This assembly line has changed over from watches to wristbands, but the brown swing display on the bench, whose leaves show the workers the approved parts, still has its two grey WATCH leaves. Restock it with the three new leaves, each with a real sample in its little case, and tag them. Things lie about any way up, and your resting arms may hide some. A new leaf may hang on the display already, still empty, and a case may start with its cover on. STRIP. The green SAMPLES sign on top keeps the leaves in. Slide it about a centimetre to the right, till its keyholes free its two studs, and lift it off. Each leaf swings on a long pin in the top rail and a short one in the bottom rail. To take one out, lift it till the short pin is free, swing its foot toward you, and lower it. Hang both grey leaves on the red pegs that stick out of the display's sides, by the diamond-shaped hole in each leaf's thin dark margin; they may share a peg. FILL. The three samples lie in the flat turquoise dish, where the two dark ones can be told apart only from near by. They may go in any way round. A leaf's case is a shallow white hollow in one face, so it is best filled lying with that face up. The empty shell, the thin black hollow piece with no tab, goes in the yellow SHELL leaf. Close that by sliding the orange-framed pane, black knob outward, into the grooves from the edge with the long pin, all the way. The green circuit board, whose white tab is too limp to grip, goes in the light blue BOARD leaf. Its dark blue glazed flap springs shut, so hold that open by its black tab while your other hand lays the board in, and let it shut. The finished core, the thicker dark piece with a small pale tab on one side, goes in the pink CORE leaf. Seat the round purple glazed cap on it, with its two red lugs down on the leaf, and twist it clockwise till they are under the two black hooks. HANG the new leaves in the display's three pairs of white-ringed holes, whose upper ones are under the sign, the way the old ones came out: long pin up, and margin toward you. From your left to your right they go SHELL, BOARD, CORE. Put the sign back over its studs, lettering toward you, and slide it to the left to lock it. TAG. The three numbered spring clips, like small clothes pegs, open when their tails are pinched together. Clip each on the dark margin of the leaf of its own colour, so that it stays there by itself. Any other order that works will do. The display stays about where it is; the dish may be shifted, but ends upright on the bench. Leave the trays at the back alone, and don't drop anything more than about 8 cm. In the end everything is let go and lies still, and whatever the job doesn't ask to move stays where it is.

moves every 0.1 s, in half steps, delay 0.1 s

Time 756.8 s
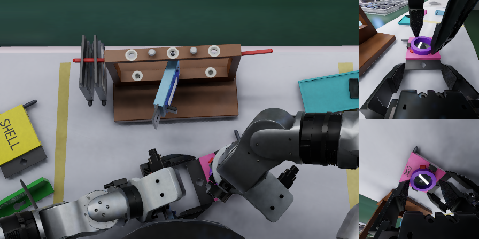C577 R514709269495600505436501423059e555644267 L506713266584545529533500406072e427673238

hold
R500500500502500501460
R500500500502500501460
R498500499500500500460
R500500500500500500460
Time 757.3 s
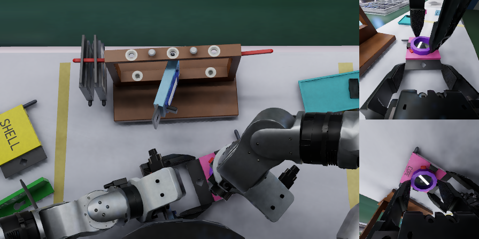C577 R514709269495600505436501423052e555644267 L506713266584545529533500406072e427673238

R500500500500500500460
R500502500500516500490
R498504499500530500490
R496506498500542500490
R498506499500544500490
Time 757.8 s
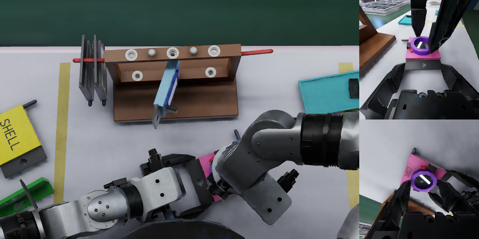C577 R514709269497600506427502432052e555644266 L506713266584545529533500406072e427673238

R497506501500548500490
R497506501500548500490
R498506499498548499490
R496506498498548499490
R496506498498548499490
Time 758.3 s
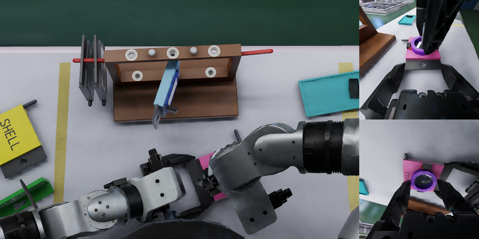C577 R514709269500600507409503459052e556646266 L506713266584545529533500406072e427673238

R496506500500548500490
R496506500499532502490
R497506501499518502490
R497506501498512504490
R496506500498510504490
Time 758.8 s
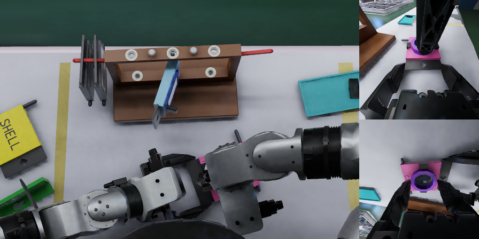C577 R514709269503600507404505473052e556648266 L506713266584545529533500405072e427673238

R496506500498510504490
R496506500498510504490
R496506500498508504490
R496506500498508504490
R497506501498508504490
R497506501498508504490
R496506500498508504490
R496506500498508504490
R496506500498508504490
R496506500498508504514 L501500498500500500514
R497506501498508504512 L501500498500500500512
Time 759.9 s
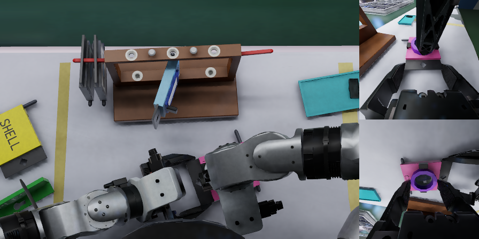C577 R514709269502600507403504475053e556648266 L506713266584545530533500406073e427673238

R497506501499506502510 L501500498498500499510
R502502496
R501502498
hold
hold
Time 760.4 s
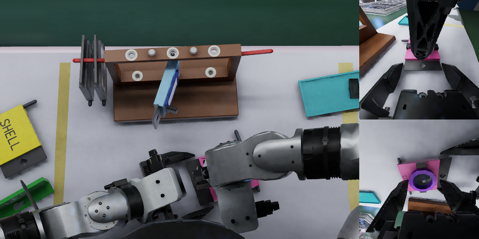C577 R513710269501600507402502478063e556648265 L506713266585544530533499406082e427673237

R501470498 L482492497
R501440498500502500500 L469484491
R497442497 L473484491
R496468494498516504500 L474478485502498496500
R496490494498532504500 L465476481
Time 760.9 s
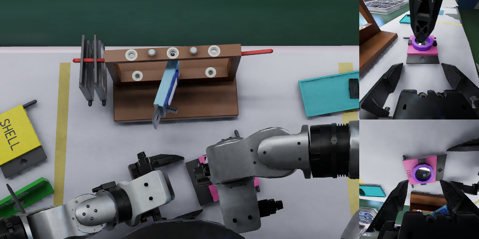C577 R514703269501600507402503481063e557644265 L501712264584545530534499406082e424668235

R498494499499528502500 L469480485503496499500
R497496501499524502500e494486504 L479480483
R497496501499520502500e494482504 L481484477503496497500
R498498499499520502500 L475488477
R500502496497516501500 L483488478
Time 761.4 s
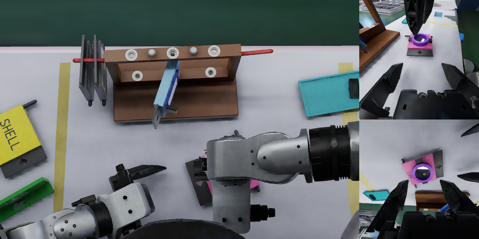C577 R514702269503600506400502500063e557643265 L495708260583545533537499407082e420662231

R498500499500512500500 L487492479503498499500
R498500499500510500500 L488494482
R499500497500508500500 L491496485
R499498497499522502500e495490502 L495498491
R497498497498534504500e495492502 L499500493
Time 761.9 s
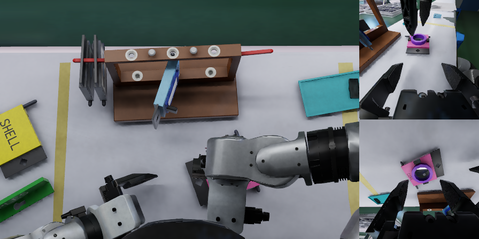C577 R513702269503600506401502510063e556643266 L492707257583544534538500408082e419659229

R498498499498544504500 L498502495
R498500499498546504500 L498502495
R497500501498548504500 L498502495
R496498500500548504500 L498502495
R495498502500548504500 L499502497
